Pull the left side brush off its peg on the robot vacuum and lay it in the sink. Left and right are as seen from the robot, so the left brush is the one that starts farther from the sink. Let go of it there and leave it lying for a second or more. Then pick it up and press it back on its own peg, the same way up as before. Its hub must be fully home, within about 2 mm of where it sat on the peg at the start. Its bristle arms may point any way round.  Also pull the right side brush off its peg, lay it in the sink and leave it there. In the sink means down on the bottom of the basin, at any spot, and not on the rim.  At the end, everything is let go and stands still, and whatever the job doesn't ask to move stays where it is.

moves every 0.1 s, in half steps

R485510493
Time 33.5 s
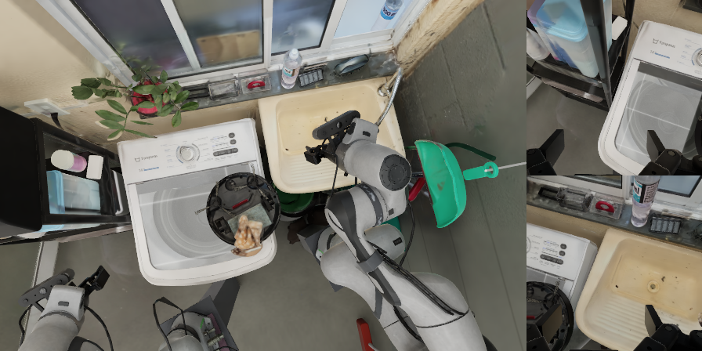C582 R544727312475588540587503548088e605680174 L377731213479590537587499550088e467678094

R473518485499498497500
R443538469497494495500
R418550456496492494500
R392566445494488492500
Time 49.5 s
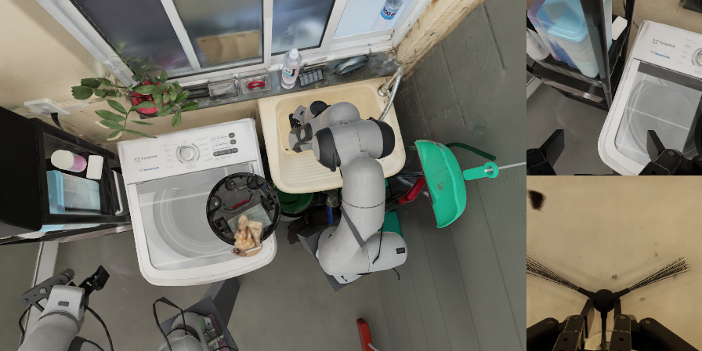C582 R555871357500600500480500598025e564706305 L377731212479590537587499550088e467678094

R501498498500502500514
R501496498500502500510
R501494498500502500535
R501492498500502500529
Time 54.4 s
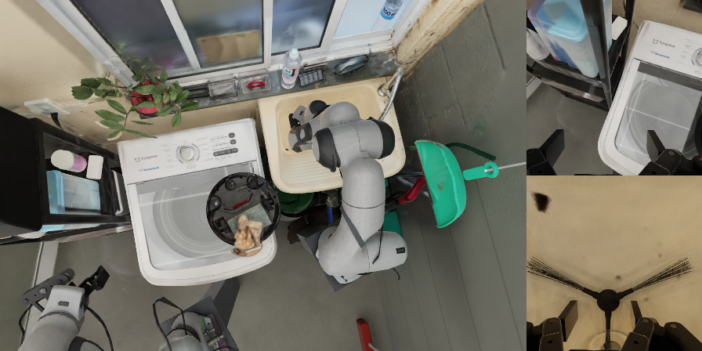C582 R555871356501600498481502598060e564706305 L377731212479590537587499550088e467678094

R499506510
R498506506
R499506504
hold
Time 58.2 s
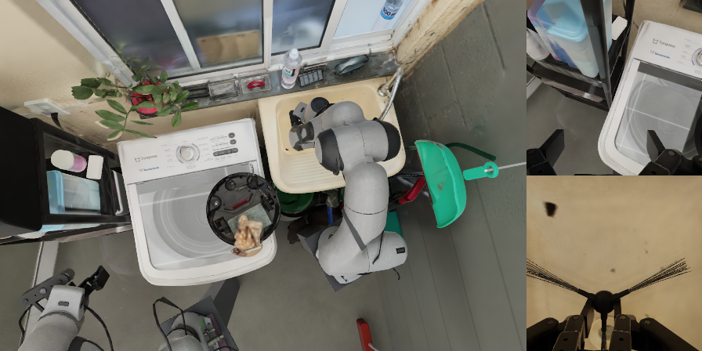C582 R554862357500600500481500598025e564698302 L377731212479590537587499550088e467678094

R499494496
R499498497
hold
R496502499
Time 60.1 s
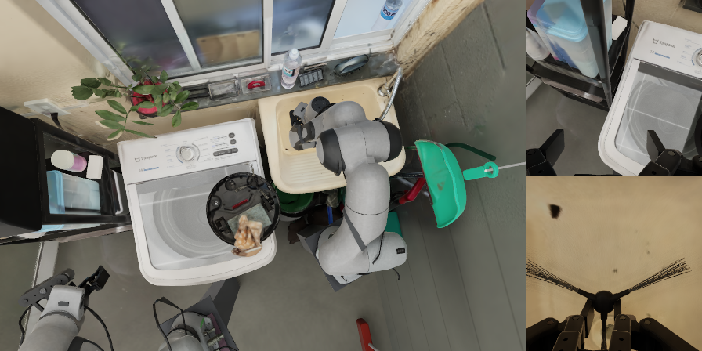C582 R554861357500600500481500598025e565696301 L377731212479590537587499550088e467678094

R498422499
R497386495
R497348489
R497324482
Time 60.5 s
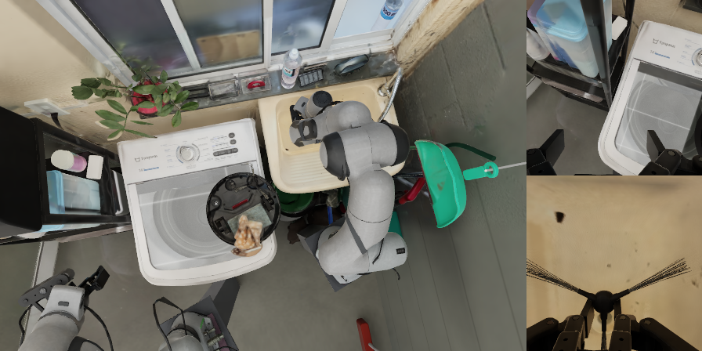C582 R554851359500600501481499598025e565690298 L377731212479590537587499550088e467678094

R496312473
R494310467
R483316455
R474324445
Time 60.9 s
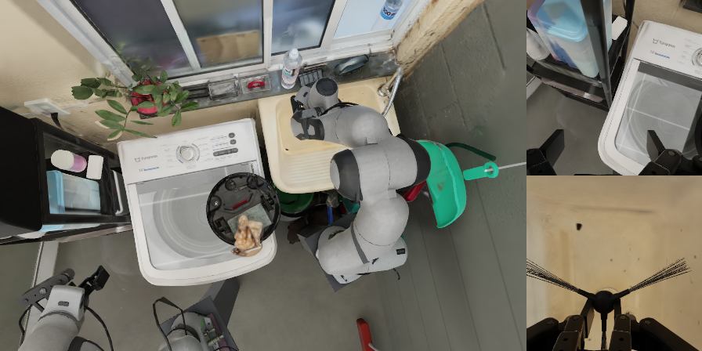C582 R552821358500600500480500598025e568670281 L377731212479590537587499550088e467678094

R456338429500504500490
R441350417500510500490
R419372400501518503490
R403392386501526503490
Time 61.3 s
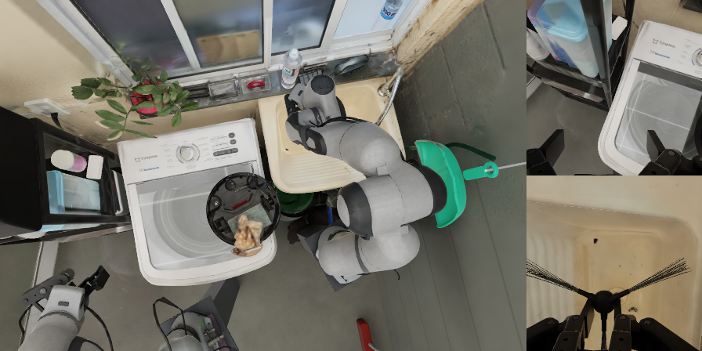C582 R543801349500600501482499598025e569659262 L377731212479590537587499550088e467678094

R388420375503532505490
R381442368503534505490
R380464366504538506490
R379478368504540506490
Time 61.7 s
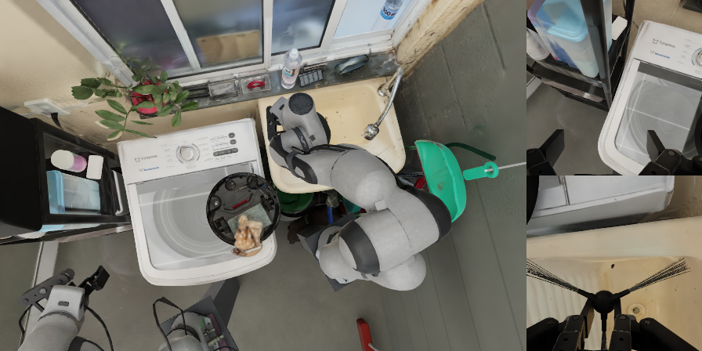C582 R526793332500600502496498600025e567654247 L377731212479590537587499550088e467678094

R381486370504542506490
R379490376506544508490
R377490380508544509490
R378492384510544509490
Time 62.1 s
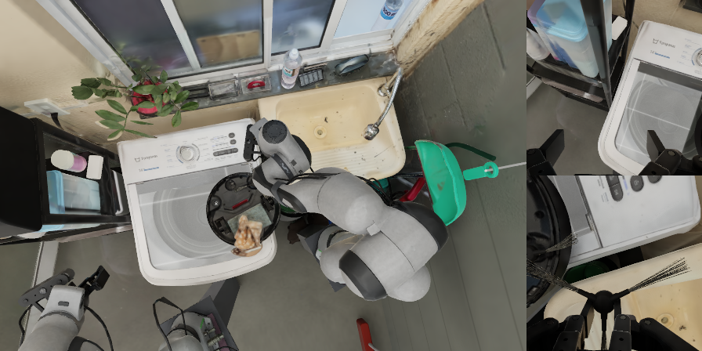C582 R510792315500600504512496599025e566652239 L377731212479590537587499550088e467678094

R378492384510544509490
R376492383508544509490
R377492386508542509490
R377492388508542509490
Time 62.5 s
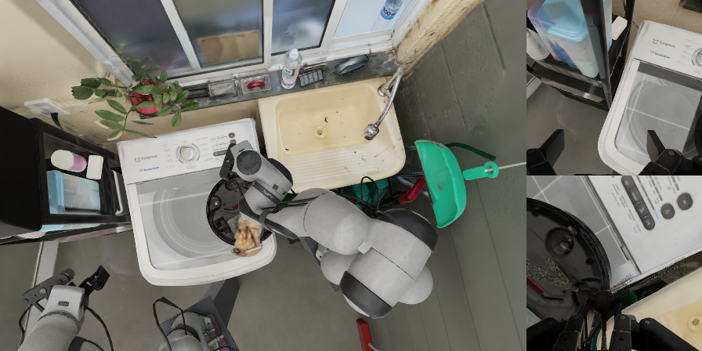C582 R492792297499600508531493595025e564652234 L377731212479590537587499550088e467678094

R376492392508538509490
R369492392506536508490
R364498394504534508490
R362508394502532507490
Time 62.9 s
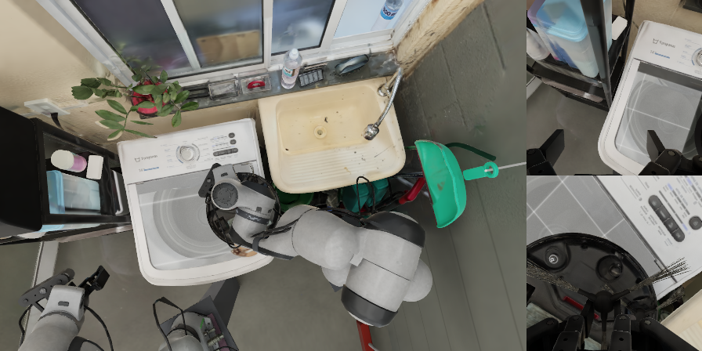C582 R474791278497599514547489587025e560653233 L377731212479590537587499550088e467678094

R376532409499524504490
R391554422495518503490
R416570447491512501490
R437580469492510499490
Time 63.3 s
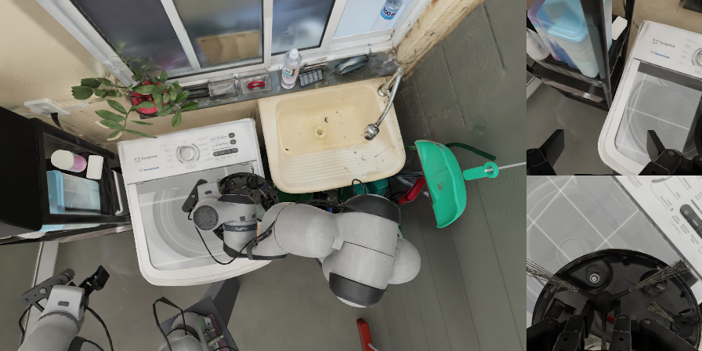C582 R462795268497599516552488584025e553655240 L377731212479590537587499550088e467678094

R454572485492508499490
R462560494493506502490
R468540494495506503490
R470522494497506503490
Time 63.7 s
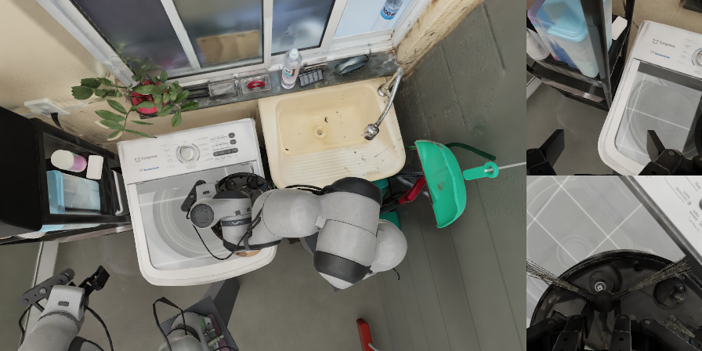C582 R459804267499599514553489584025e546659249 L377731212479590537587499550088e467678094

R473510493499506504490
R475504494499504504490
R477502492
R479502493
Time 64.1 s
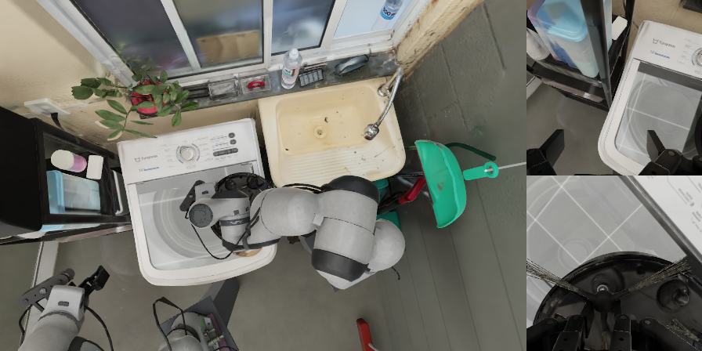C582 R458805267498599513554490584025e545660250 L377731212479590537587499550088e467678094

R483504494
R489504496
R494504498
hold
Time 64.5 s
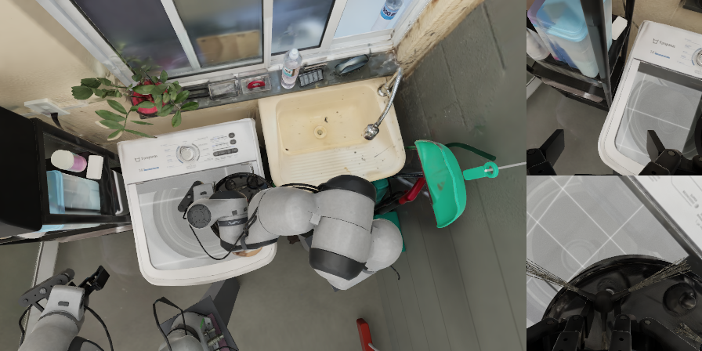C582 R456805266497599513555491583025e544661251 L377731212479590537587499550088e467678094

hold
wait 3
R502502501
R501504503
R501508503
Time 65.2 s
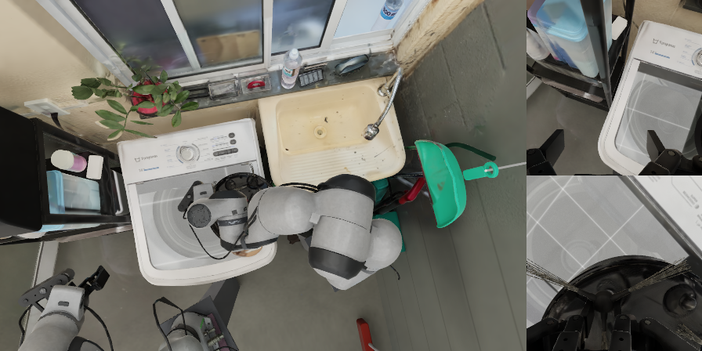C582 R456805266497599513555491583025e544661251 L377731212479590537587499550088e467678094

R500510500
R500512500
R500514500
R500514500
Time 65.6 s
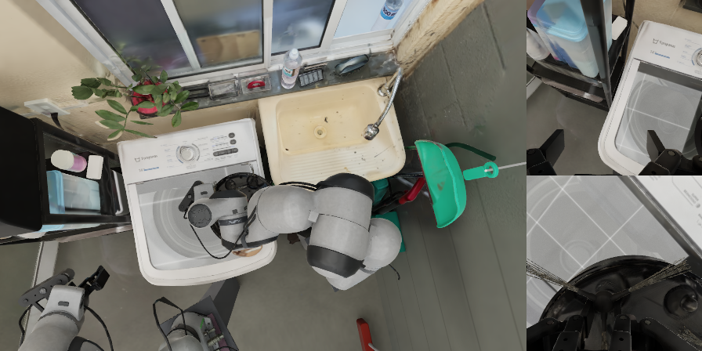C582 R456807267497599513555490583025e543661252 L377731212479590537587499550088e467678094

R498512499
R500512500
R499512502
R501512503
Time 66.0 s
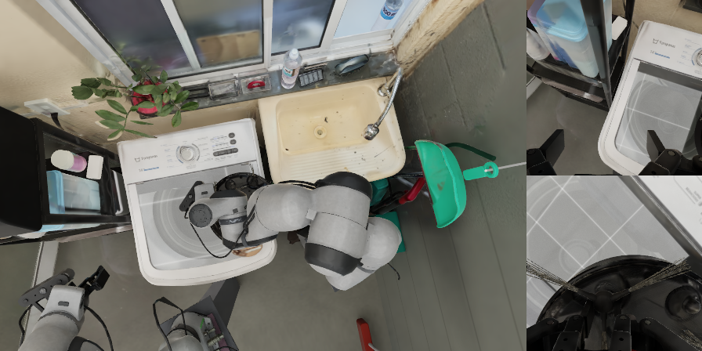C582 R456808267497599513555491583025e543662252 L377731212479590537587499550088e467678094

R501512503
R504512501
R504512501
R502512501
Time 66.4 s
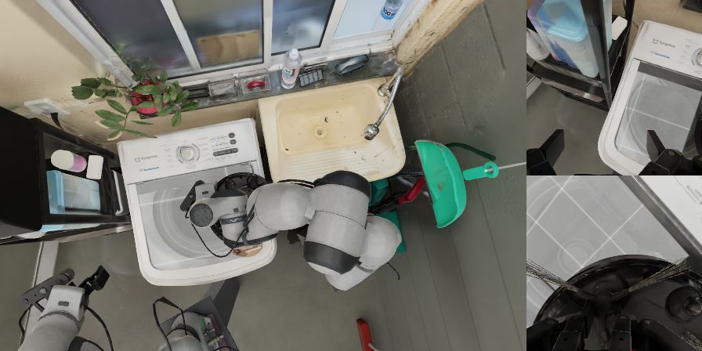C582 R457809267497599513555490583025e542663253 L377731212479590537587499550088e467678094

R501514503
R501518503
R499520504
R499516504
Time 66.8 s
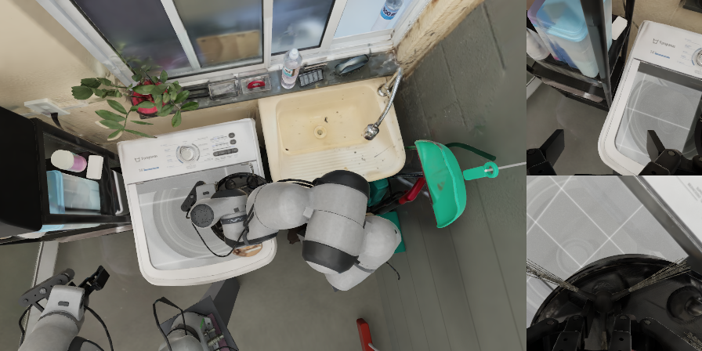C582 R457811267497599514555490583025e541663253 L377731212479590537587499550088e467678094

R499512502
R497506503
R497504501
R497504501
R497504501
R497504501
R497504501
R499500502
R499498502
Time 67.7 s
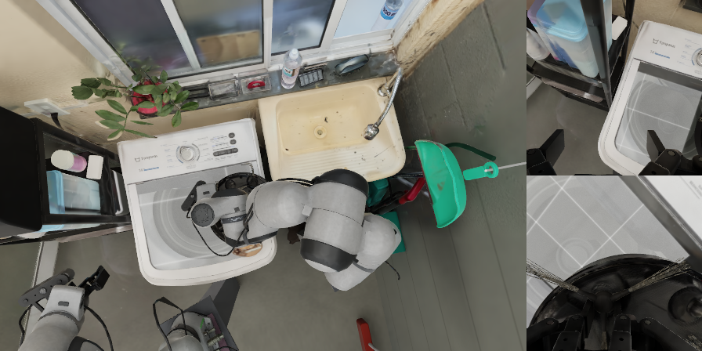C582 R457812267497599513555491583025e541663254 L377731212479590537587499550088e467678094

R500496500500500500514
R500494500500500500510
R500492500500500500535
R500490500500500500529
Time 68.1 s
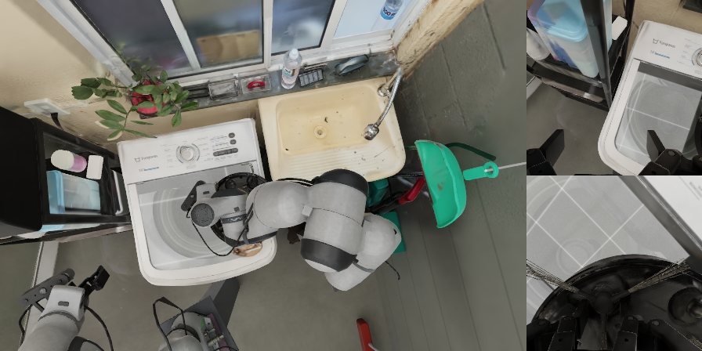C582 R457811267497599513555491583042e541663254 L377731212479590537587499550088e467678094

R501478496500500500522
R504464495500500500513
R511436493
R519412494
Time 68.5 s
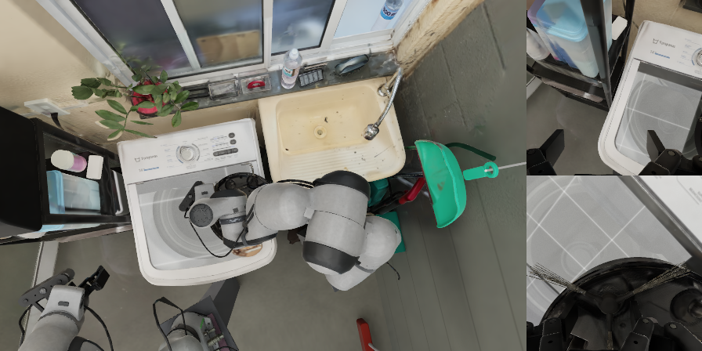C582 R455808266495599512556492583060e543662252 L377731212479590537587499550088e467678094

R556398510
R594394527
R636420547504500495500
R662446564506500494500
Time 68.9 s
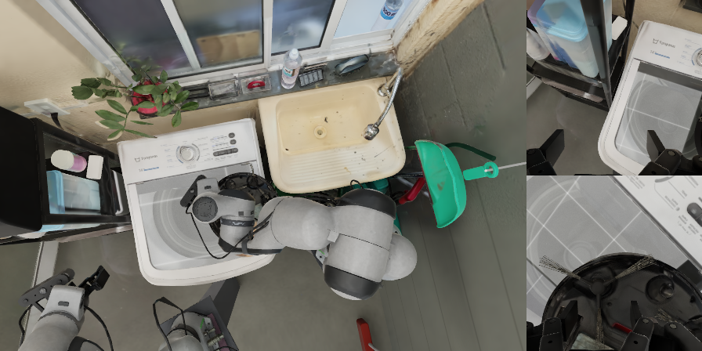C582 R461795270495599511556494582060e553656241 L377731212479590537587499550088e467678094

R675470570506502494500
R675482570506502496500
R657496566
R640506561
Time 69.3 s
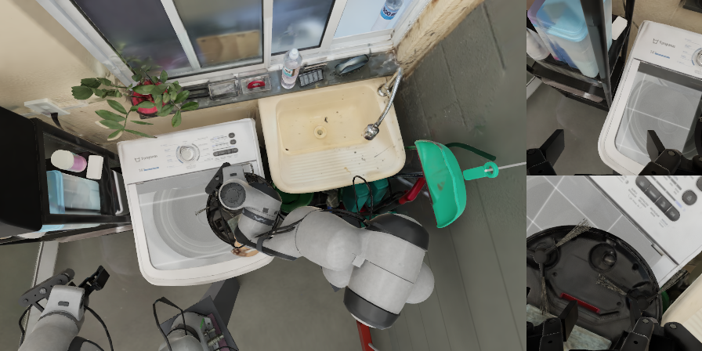C582 R483793281498599512558491581060e563652230 L377731212479590537587499550088e467678094

R609524546
R584536534
R554540520
R536538512
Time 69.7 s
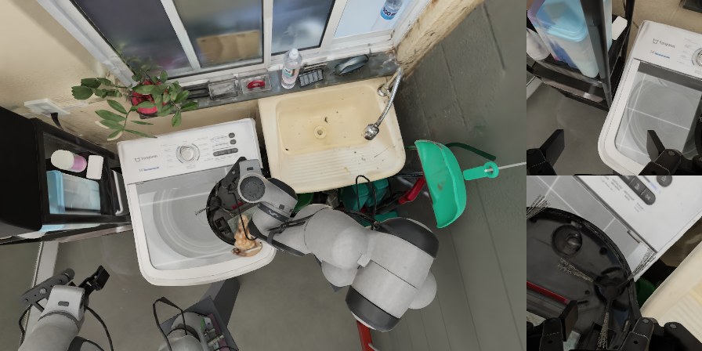C582 R493797286497599514559491580060e565652229 L377731212479590537587499550088e467678094

R523528508
R516520503
R512512502
R512508502
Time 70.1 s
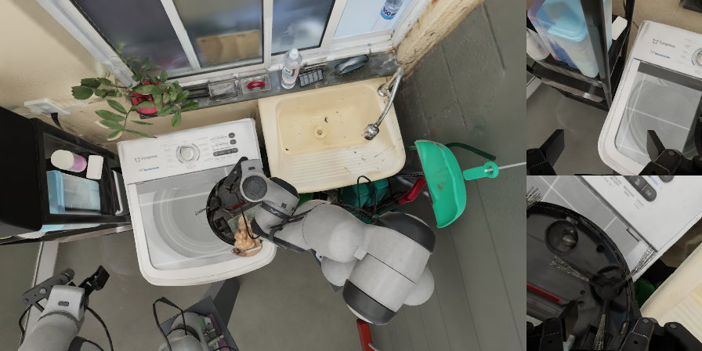C582 R494800286497599513558491581060e564652232 L377731212479590537587499550088e467678094

R512506502
R512506502
R512506502
R508504501
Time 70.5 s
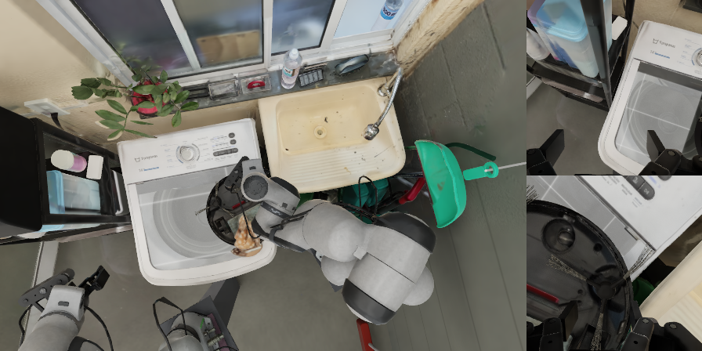C582 R495800287497599513558491581060e563652232 L377731212479590537587499550088e467678094

R504502499
hold
hold
hold
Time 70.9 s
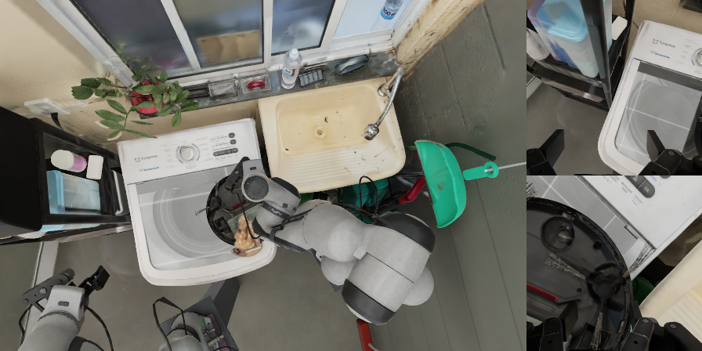C582 R495801286497599513558491581060e563652232 L377731212479590537587499550088e467678094

hold
R501510503
R501520503500498500500
R499530502
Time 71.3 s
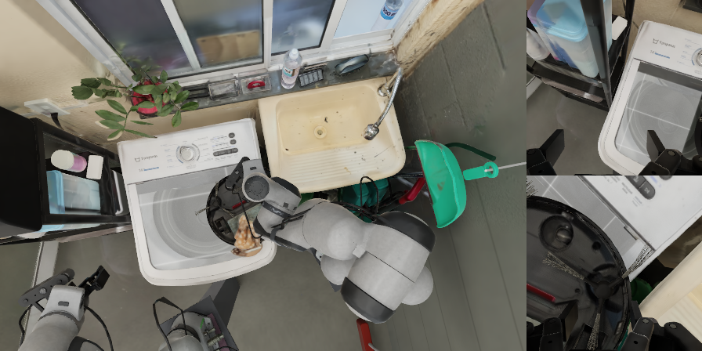C582 R496801287497599514555490583060e563652233 L377731212479590537587499550088e467678094

R497536501498500499500
R494534498
R492530499
R489522501
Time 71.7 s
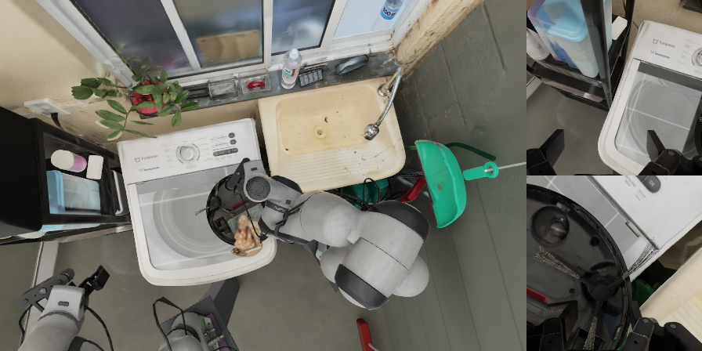C582 R497806287497599514554490584060e561653238 L377731212479590537587499550088e467678094

R487520502
R486518504
R485518506
R487514506497506501500
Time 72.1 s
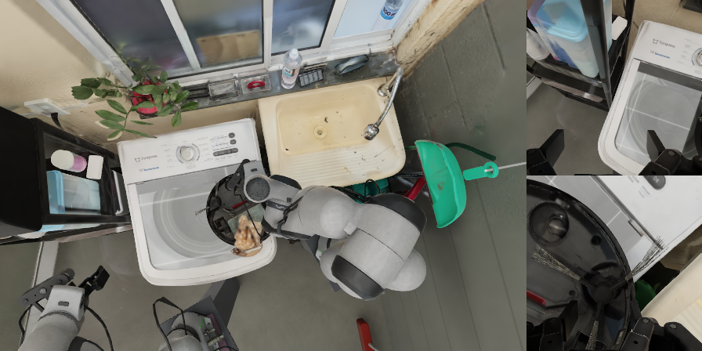C582 R497809287497599514553490584060e560654242 L377731212479590537587499550088e467678094

R487510506497506501500
R489506507497506501500
R491502508
R491500508
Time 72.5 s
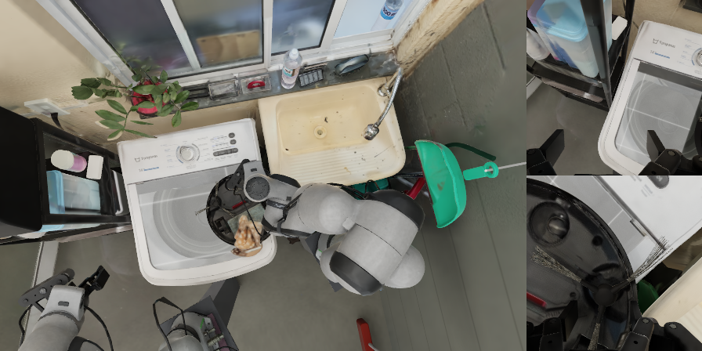C582 R496809287497599513554491584060e559654244 L377731212479590537587499550088e467678094

R491500508
R494500506
R495502503
hold
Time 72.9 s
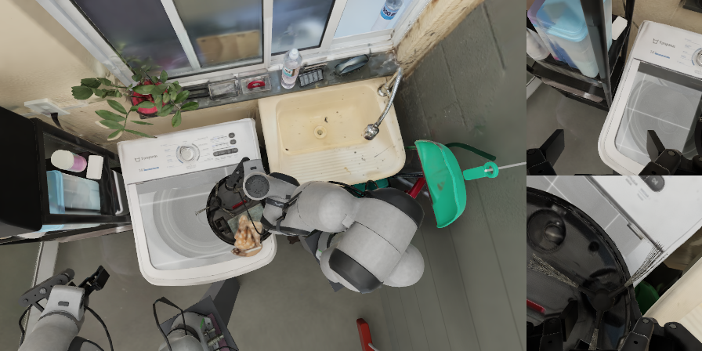C582 R495809288496599513556491583060e559655245 L377731212479590537587499550088e467678094

hold
hold
hold
hold
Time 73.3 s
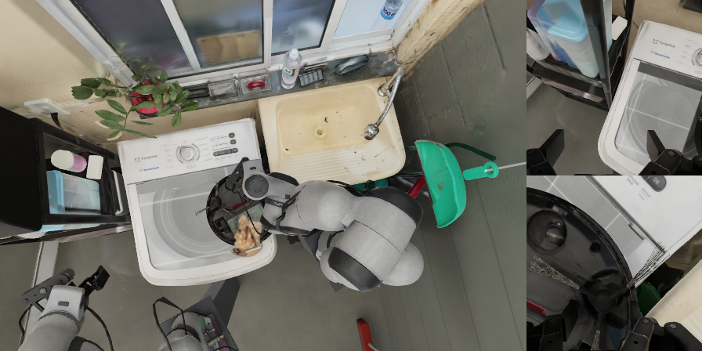C582 R495810287496599512556492583060e559655245 L377731212479590537587499550088e467678094

hold
R504498501
R504498501
R503498503
R501498503
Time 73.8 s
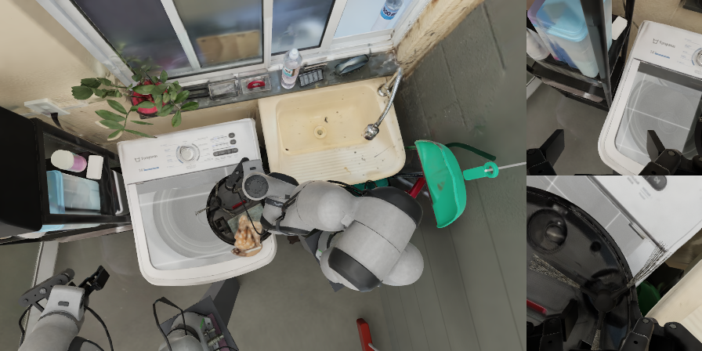C582 R495810287497599512556492583060e559655245 L377731212479590537587499550088e467678094

hold
hold
hold
hold
R502498501500500500460
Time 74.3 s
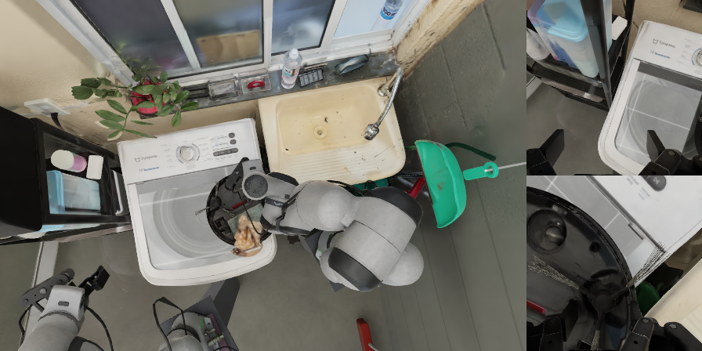C582 R495810287497599512556491583058e559655245 L377731212479590537587499550088e467678094

R502498501500500500460
R502498501500500500460
R502498501500500500460
R502498501500500500462
